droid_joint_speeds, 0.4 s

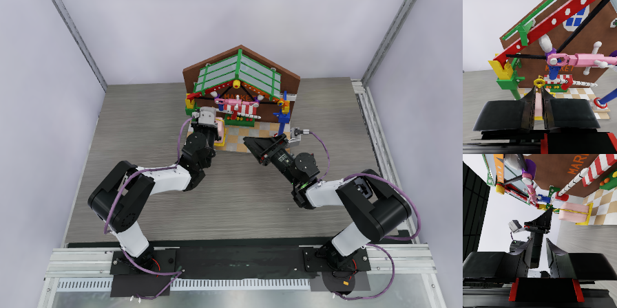R joints 32 90 24 74 -7 83, 318 -36 213, 76 63 15, 19 0 -98, 29. L joints -39 99 45 58 -31 2, 430 84 197, 99 -12 6, -12 -99 1, 8. Camera -162 7 966, 50 1 -87, -1 -100 -2

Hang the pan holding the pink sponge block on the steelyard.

[0.00, 0.00, 0.00, 0.00, 0.00, 0.00, 0.67, 0.00, 0.00, 0.01, 0.00, -0.01, 0.00, 1.00]
